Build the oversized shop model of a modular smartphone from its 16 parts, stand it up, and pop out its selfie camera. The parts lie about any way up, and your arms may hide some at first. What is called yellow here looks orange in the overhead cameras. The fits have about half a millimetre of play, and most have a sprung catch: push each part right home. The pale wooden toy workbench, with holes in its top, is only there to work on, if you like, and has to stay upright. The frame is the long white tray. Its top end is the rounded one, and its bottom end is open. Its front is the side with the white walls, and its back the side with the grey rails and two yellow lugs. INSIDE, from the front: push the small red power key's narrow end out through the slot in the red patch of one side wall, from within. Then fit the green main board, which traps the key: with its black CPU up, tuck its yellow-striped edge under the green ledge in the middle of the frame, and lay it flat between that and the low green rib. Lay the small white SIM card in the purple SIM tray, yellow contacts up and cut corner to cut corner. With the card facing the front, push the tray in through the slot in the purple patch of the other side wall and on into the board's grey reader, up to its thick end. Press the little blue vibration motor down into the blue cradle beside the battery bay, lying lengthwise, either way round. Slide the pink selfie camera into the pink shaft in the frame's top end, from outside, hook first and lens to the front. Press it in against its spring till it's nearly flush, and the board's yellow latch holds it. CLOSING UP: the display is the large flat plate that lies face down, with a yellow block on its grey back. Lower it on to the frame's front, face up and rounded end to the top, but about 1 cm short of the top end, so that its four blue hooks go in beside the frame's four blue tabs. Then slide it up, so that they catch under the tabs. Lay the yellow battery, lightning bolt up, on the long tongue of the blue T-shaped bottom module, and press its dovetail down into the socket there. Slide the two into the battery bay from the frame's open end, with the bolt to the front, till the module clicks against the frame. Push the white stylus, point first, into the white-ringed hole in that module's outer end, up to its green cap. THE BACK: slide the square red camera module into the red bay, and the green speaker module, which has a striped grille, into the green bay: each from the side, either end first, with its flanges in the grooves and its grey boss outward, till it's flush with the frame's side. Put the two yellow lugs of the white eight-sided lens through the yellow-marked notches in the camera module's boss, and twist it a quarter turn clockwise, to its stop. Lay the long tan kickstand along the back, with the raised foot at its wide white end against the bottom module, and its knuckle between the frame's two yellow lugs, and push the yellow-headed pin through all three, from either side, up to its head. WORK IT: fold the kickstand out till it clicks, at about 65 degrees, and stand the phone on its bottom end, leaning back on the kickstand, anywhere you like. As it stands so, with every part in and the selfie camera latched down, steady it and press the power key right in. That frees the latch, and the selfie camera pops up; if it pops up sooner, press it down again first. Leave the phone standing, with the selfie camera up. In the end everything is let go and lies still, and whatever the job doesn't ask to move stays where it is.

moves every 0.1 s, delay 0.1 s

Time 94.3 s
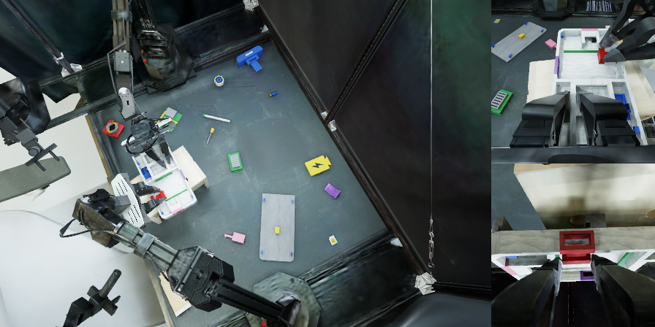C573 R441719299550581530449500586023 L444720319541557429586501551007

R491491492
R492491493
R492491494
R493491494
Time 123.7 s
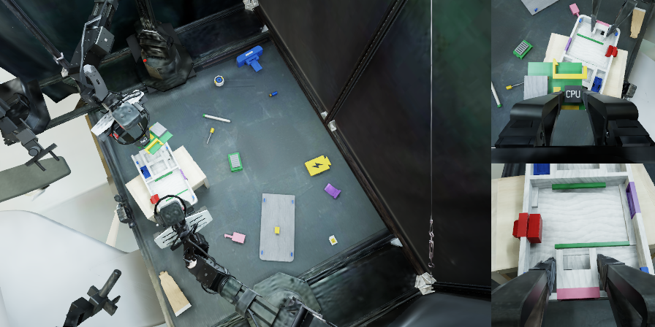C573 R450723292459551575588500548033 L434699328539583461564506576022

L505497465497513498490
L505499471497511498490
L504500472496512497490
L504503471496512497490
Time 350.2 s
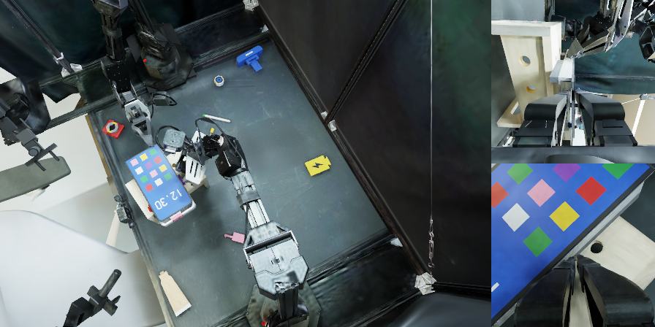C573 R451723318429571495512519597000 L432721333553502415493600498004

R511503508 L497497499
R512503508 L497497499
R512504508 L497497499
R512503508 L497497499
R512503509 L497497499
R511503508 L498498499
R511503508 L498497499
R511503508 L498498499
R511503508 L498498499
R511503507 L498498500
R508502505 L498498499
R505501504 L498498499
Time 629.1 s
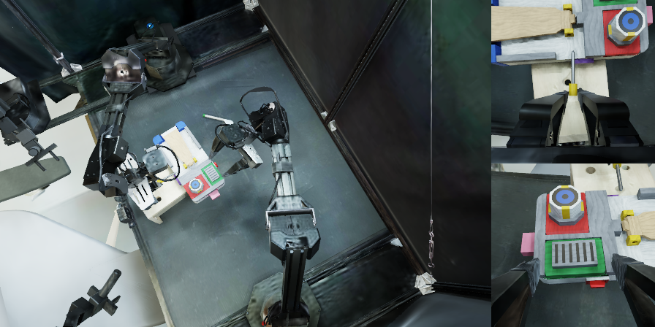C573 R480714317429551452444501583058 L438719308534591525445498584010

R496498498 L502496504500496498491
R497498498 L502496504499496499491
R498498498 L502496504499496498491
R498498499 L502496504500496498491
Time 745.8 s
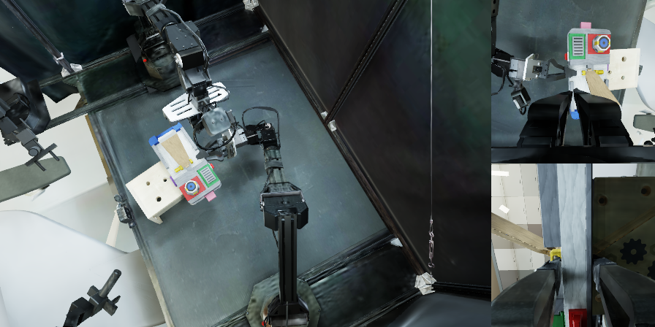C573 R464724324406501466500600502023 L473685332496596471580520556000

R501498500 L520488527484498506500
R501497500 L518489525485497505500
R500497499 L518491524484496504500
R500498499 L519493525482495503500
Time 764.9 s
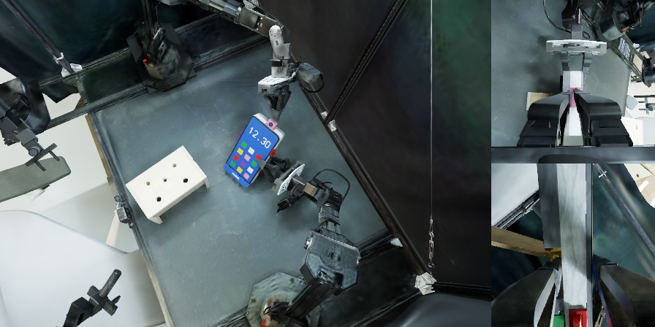C573 R511728329419520555446440441022 L523705348509566426552560561000

R495513494496499501490 L494500495
R495513494496498501490 L494500494
R495513494496498501490 L494499495
R495513494496498501490 L493501494
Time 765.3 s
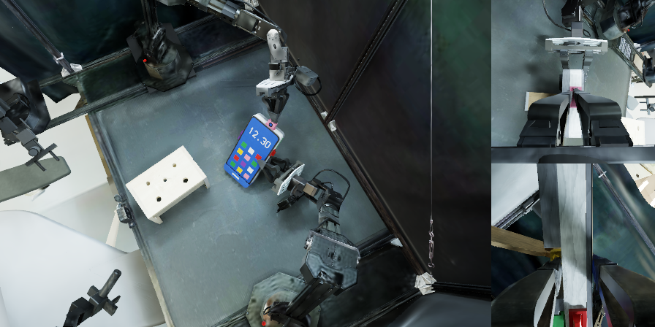C573 R511728329419520555446440441022 L522707347510566426552560561000

R495513494496498501490 L494500494
R494512494496498501490 L493501494
R495513494496499501490 L494499496
R495513494496499501490 L495498496
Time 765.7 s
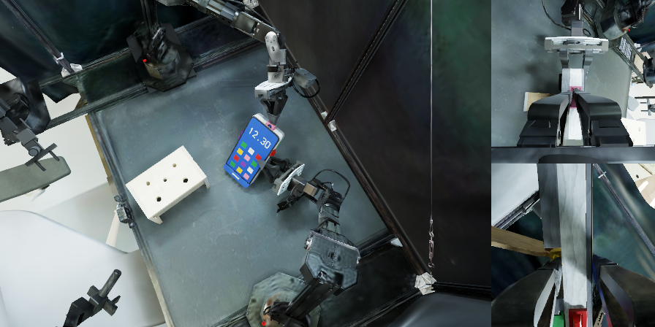C573 R511728329419520555446440441022 L522708346510566426552560561000

R495513494495498501490 L496497497
R495512494496498501490 L495496497
R496512494496499501490 L495497497
R495512495496499501490 L496497498
R494512495496498501490 L496497498
R495512495496498501490 L496497497
R496512494496499501490 L495497497
R495513494496498501490 L496497497
R495513495496499501490 L496497497
R495512495496499501490 L496497497
R495512494496498501490 L495498497
R495512494496498501490 L496497498
R496513495496499501490 L496497498
R495512494496498501490 L496497497
R494512495496498501490 L495497496
R495512494496498501490 L495498497
R495513494496498501490 L495499496
R495512495496498501490 L493500495
R495512495496499501490 L493501494
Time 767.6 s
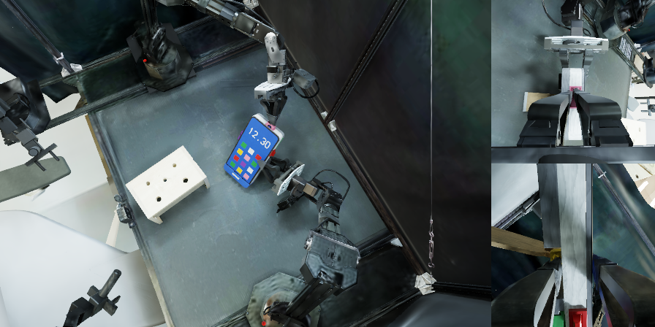C573 R511728329419520555446440441022 L521708346511566425552560561000

R495513495495499501490 L493501494
R495513494495498501490 L493501494
R495513494496498501490 L493502494
R495513495496499501490 L493501494
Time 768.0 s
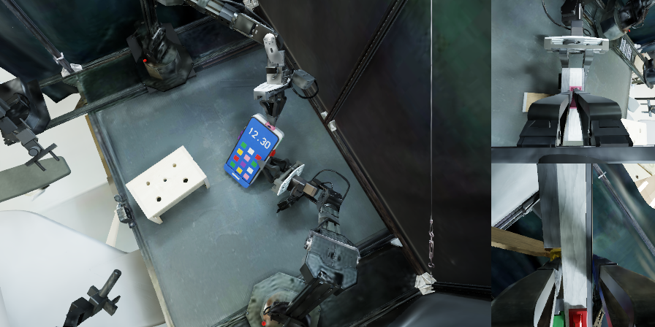C573 R511728329419520555446440441022 L521709346511566425552560561000

R495512495496499501490 L493502494
R495512494496498501490 L493501494501503500500
R495513494495498501490 L492501494501503500500
R495512495496499501490 L493502494
R494512495496499501490 L493501494
R495513495496498501490 L493500494
R495512494496499501490 L494500494
R495512495496499501490 L493500494
R495511495496499501490 L493501495
R496512495496499501490 L494500494
R496513495496499501490 L494500494
R495512494496499501490 L493501494
R496513494495499501490 L494500494
R495511495496499501490 L494500495
R495513494496498501490 L493501495
R495512495496499501490 L494500495
R495512494495499501490 L494501495
R496513495496499501490 L494501495
R496512495496499501490 L494500495
R496512495496499501490 L494501495
R495512494496498501490 L493502494
R495512495496499501490 L493503494
R495512495496499501490 L492506493
R495512495496499501490 L491506493
R496512495496499501490 L492506494
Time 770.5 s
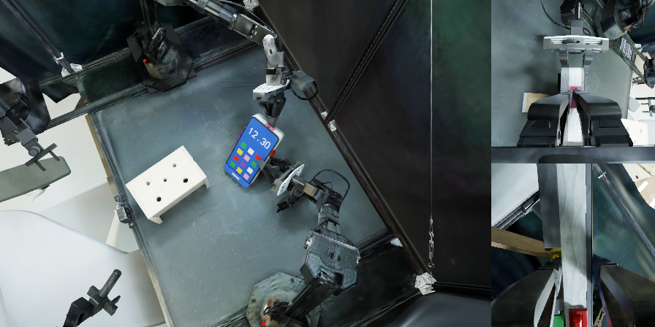C573 R511728329419520555446440441022 L521709345511566425552560561000

R495512495496499501490 L493504495
R495513495495499501490 L494503495
R496512495496499501490 L494502495
R496512495496499501490 L494502495
R495512495496499501490 L494503496
R496513495495499501490 L494502496
R496512495496499501490 L495503496
R496512495496499501490 L494502495
R495512495496499501490 L494502496
R496513495495499501490 L494502496
R496512495496499501490 L495502496
R496513495495499501490 L495503496
R495512495495499501490 L495503496
R496513495496499501490 L495503496
R496512495496499501490 L495502496
R496512495496499501490 L496500497
R495513495495499501490 L497498499
R496512495495499501490 L500493502
R496512495496499501490 L504486505
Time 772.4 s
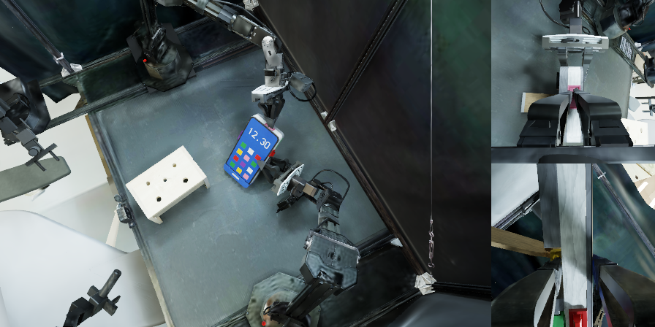C573 R511728329419520555446440441022 L520710345511566426553560560000

R496512495496499501490 L505484510499500499500
R496512495496499501490 L506484514498498498500
R496512494496499501490 L497486523495494494500
R496513495495499501490 L487488530493491492500
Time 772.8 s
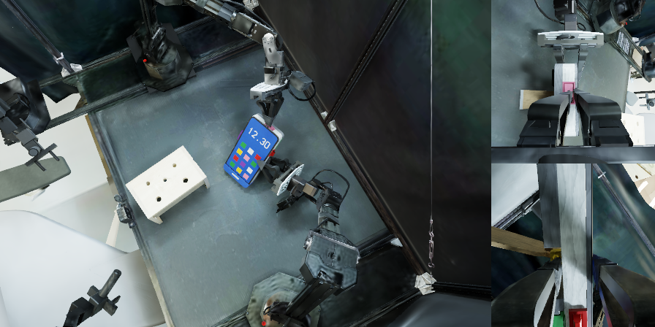C573 R511728329419520555446440441022 L518707346508566425554560559000

R496513494495499501490 L481491533492488491500
R496513494496498501490 L479495533491488492500
R496512494496498501490 L479501527491488491500
R496513494495499501490 L480506522490487491500
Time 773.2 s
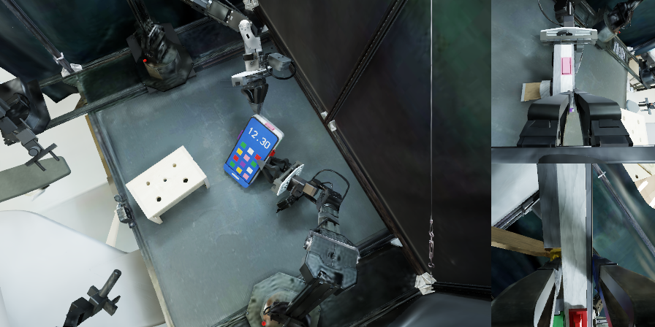C573 R511728329419520555446440441022 L509705355522557421556559558000

R496512495496499501490 L481515513490487491500
R496512494496498501490 L483520507490487492500
R496512494496499501490 L490516503493491496500
R496512495496499501490 L495516498496493500500
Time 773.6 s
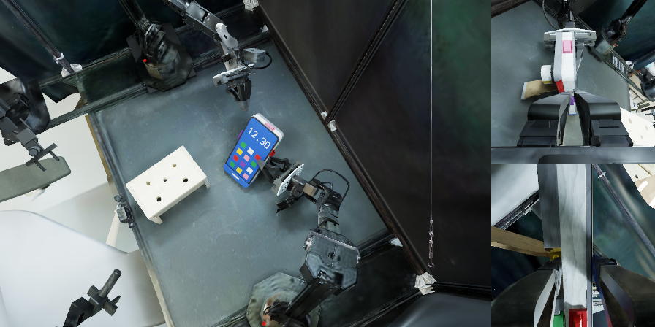C573 R511728329419520555446440441022 L501710358538545419556558558000

R496513494495498501490 L498515495497495500500
R497513495495499501490 L499514495498496500500
R496512495496499501490 L500514496498497501500
R497513494496499501490 L501513497499497501500
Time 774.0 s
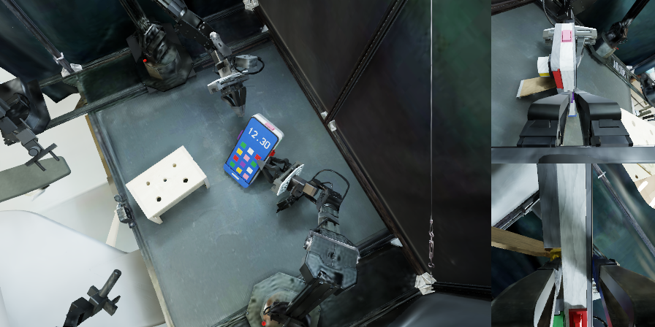C573 R511728329419520555446440441022 L499714356542541419555559559000

R496513494496498501490 L501513497499497501500
R495512494496498501490 L501511498499497501500
R496513494496499501490 L501510498
R496512494496499501490 L502509500
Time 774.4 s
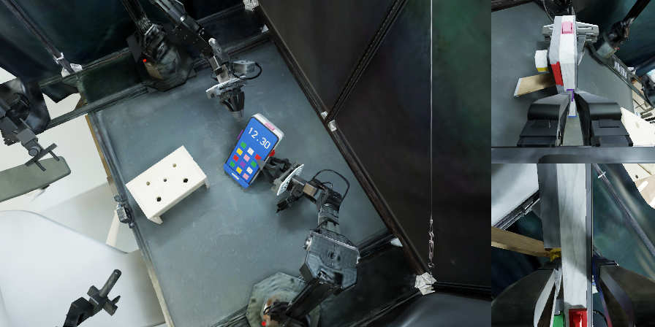C573 R511728329419520555446440441022 L498718354543540419555559559000

R496512494496499501490 L502509499
R496513494495498501490 L502509499
R495513494496498501490 L502508500
R496512494496499501490 L503506501
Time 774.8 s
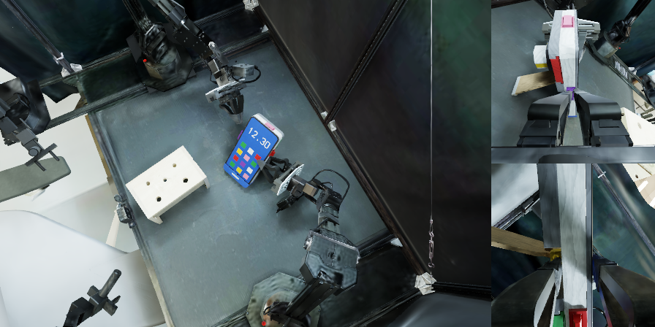C573 R511728329419520555446440441022 L497720353544540419554560559000

R496512494496499501490 L503504502
R496513494496499501490 L503504503
R496513495496499501490 L503503503
R497512495496499501490 L503503503
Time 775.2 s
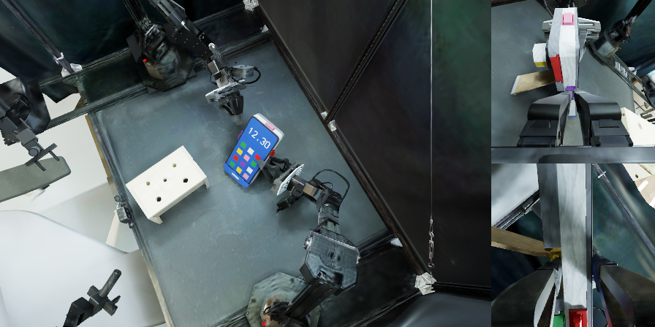C573 R511728329419520555446440441022 L497720352544540420554560559000

R496513494496499501490 L503503503
R496512494496498501490 L503503503
R496513494495498501490 L503503503
R496513494495498501490 L503503503
R496512494496498501490 L503503503
R496513495496499501490 L504502503
R496512495496499501490 L503502503
R496512495496499501490 L503502502
R496513494496498501490 L503502502
R496513494496499501490 L503500502
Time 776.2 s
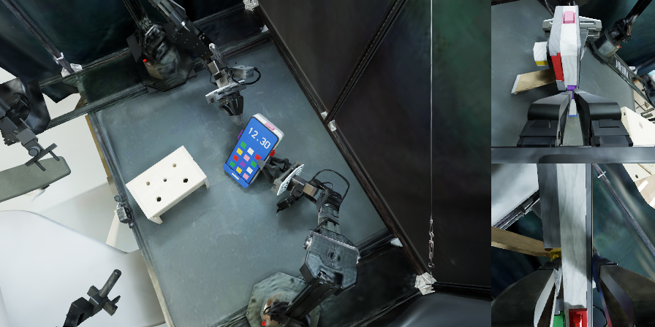C573 R511728329419520555446440441022 L497721352543541420554560559000

R496512494496499501490 L502500503
R496513495496499501490 L502500503
R496513494495498501490 L503500503
R496513494496498501490 L503500503
R496513494496498501490 L502499502
R496513495496499501490 L502500502
R496513495496499501490 L503500502
R496512494496499501490 L503499502
R496513495496498501490 L503499503
R497513495496499501490 L503499502
R496513494496498501490 L504499502
R496512494496498501490 L505500501
R496512495496499501490 L507500500
R496513494496498501490 L508500499
R496513495496499501490 L510498498
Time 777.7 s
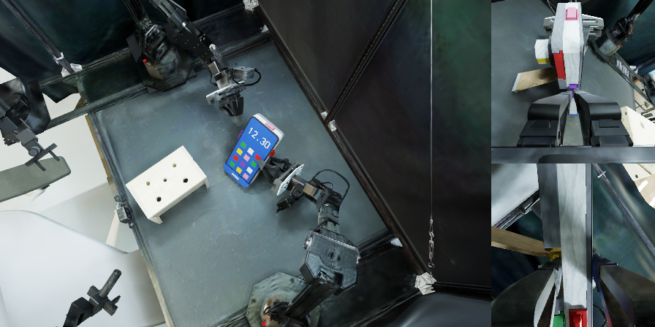C573 R511728329419520555446440441022 L497722352543542420553560560000

R496513495496499501490 L511496497
R496513494496498501490 L511496496
R496514494495498501490 L511496497
R496513494496498501490 L509497498
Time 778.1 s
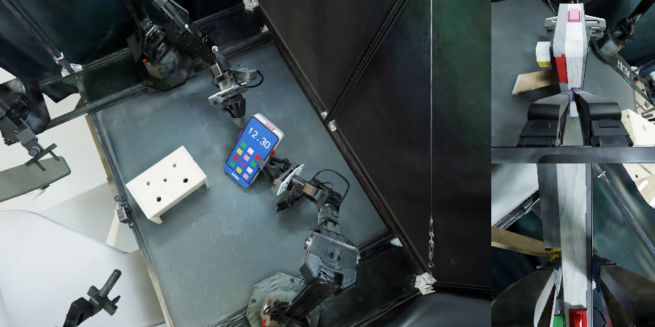C573 R511728329419519555446440441022 L499723351543542420553560560000

R496512495496499501490 L508496498
R496512495496499501490 L507495499
R496513495496499501490 L507494499
R496513495496499501490 L505496500
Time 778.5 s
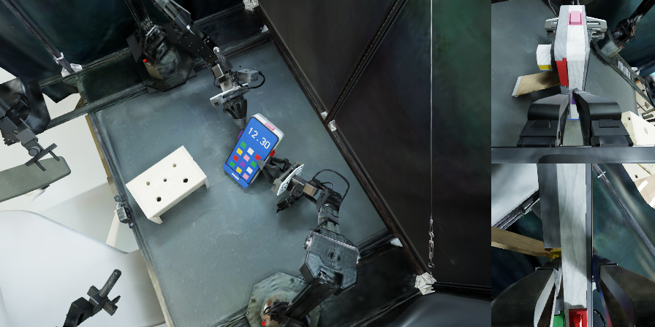C573 R511728329419520555446440441022 L500723351543542420553560560000

R497513494496499501490 L505496500
R496513494496498501490 L505496500
R496512495496498501490 L506495500
R496513494496498501490 L505496500
R496513494496498501490 L505496500
R497513495496499501490 L506495500
R497513494496499501490 L505496500
R496513494496498501490 L505496500
R496512495496498501490 L506496501
R497513495496499501490 L505496500
R496513494496498501490 L505496500
R498509496497499500490 L505496500
R498506498498499500490 L505495500
R498506498498499500523 L505496500
R497506498498499500523 L506496500
R498506497498499500519 L505495500
R498509497497499500500 L505496500
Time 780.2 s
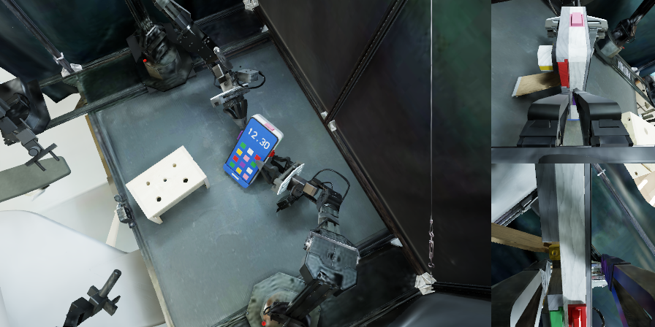C573 R511727329419519555446440441042 L500723351543542420553560560000

R498510497497499500500 L505496500
R497511497497499500500 L505495500
R497510496497499500500 L505495500
R497511496497499500500 L505496500
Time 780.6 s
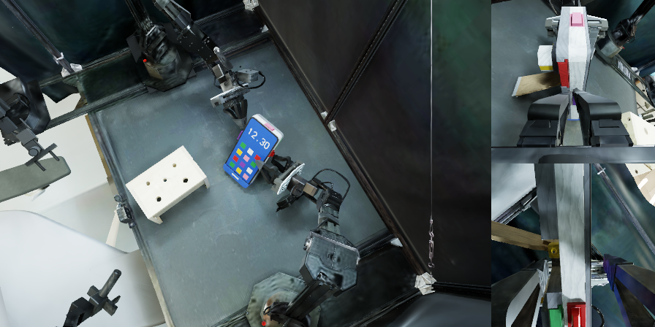C573 R511727330419518556446440441044 L500723351543542420553560560000

R497511495497498500500 L505496500
R497512495497498500500 L505496500
R497511495497498500500 L505496500
R497512496496498499500 L504496500
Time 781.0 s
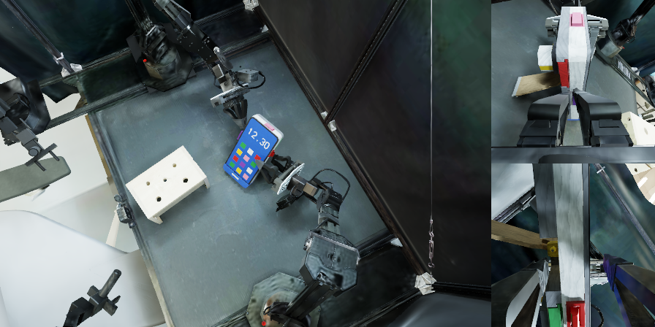C573 R511726330419518556446440441044 L500723351543542420553560560000

R497512496496499499500 L504496501
R497513496496499499500 L503497500
R497512496497499500500 L503498500
R497512496496498500500 L503498501
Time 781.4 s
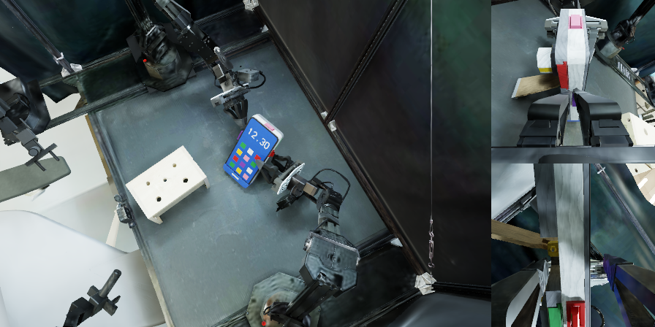C573 R511726330419518556446440441044 L501722350543541420553560560000

R497513495496498500500 L503497501
R497512495496498500500 L503497500
R496513495497498500500 L503497500
R498512496497499499500 L503497501
R497513495496499500500 L503499501
R497512496496499500500 L502499500
R498513496496499500500 L503498501
R497512496496499499500 L503498501
R500512493497498500500 L503498501
R502513491496498500500 L502498500
R508513486496498500500 L502498500
R515513482496499499500 L503498501
R517512479496499500500 L502499500
R516510480496499500500 L502498500
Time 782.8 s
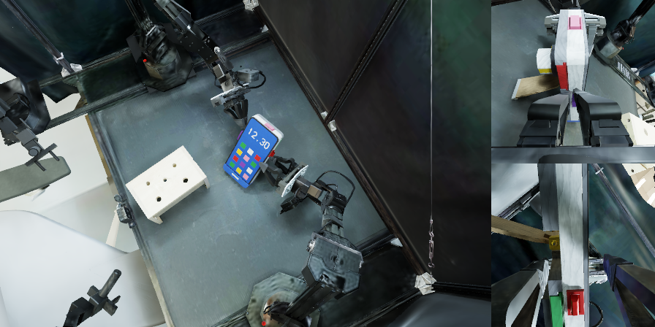C573 R515726327419518555446440440044 L501722350543541420553560560000

R511507485496498500460 L502498500
R509506490496498499460 L502499501
R507503495496498499470 L503498501
R507500499496498499490 L502498500
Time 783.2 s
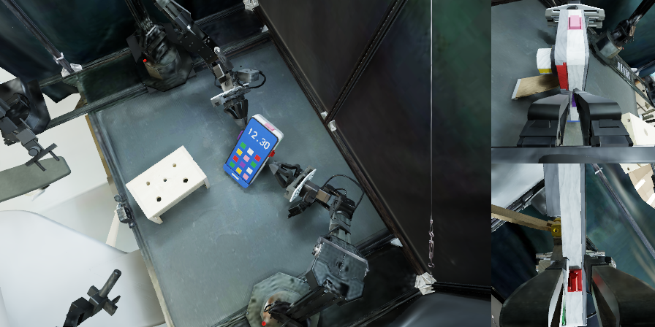C573 R520724324418519555446441440006 L501722350543541420553560560000

R508498502497498500500 L502498500
R508499502497498499500 L503498501
R506501501497499499500 L503498501
R504504500497499499500 L502499501
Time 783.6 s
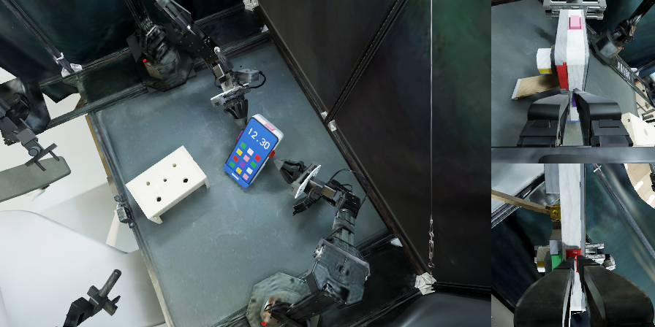C573 R522720326418519554447441439000 L501722350543541420554560560000

R503508499497499500500 L502498500
R501510498496499500500 L502499501
R501511497496499500500 L502498500
R501511497496499500500 L502499501
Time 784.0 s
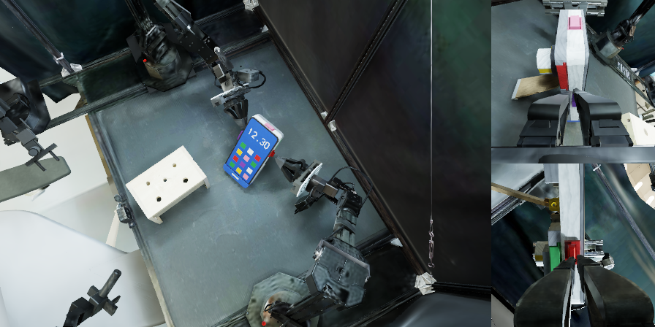C573 R523719326418519553447441439000 L501722350543541420554560560000

R501511497496500500500 L502499501
R501511498497500500500 L502498500
R501511498497500500500 L503497501
R501512498496500500500 L502499501
R500512497496499500500 L503498501
R501512497496500500500 L503498501
R501512497496500500500 L502499501
R501511498497500500500 L503498501
R500512497496499500500 L503498501
R501512497496500500500 L503498501
R501512498496500500500 L502499500
R501512498497500500500 L503498501
R501512498497500500500 L502499501
R501512498496500500500 L502499500
R500512499496500500500 L502498500
R499513500496499500500 L502499501
R498514502496500500500 L502498501
R497515504496500500500 L502498500
R497516503496499500500 L502499501
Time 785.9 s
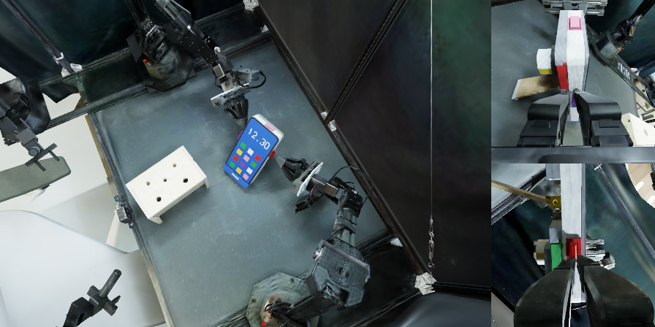C573 R523719327418519554446442439000 L501722350543541420554560560000

R495516502496498501500 L501499501
R495517502496499501500 L502498500
R494516500496499500500 L502499501
R496516499496499500500 L502499501
